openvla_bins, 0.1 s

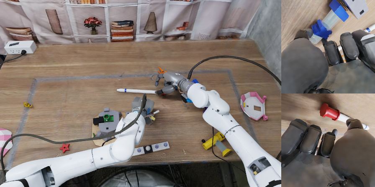R 79 -24 1024, -50 47 73, -9 81 -58, 32, tips -48 -143 233, -47 -184 233, -14 -138 140, 5 -143 133, 21 -150 124. L 38 109 953, -1 55 83, -11 -83 55, 22, tips -64 152 219, -64 184 220, -32 150 130, -10 154 129, 2 168 110. Camera 875, 0 -57 -82

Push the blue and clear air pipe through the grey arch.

135 127 119 128 128 128 94 128 128 128 128 128 128 128 128 128 128 128 128 128 128 128 128 128 128 128 128 128 37 128 128 128 128 128 128 128 128 128 128 128 128 128 128 128
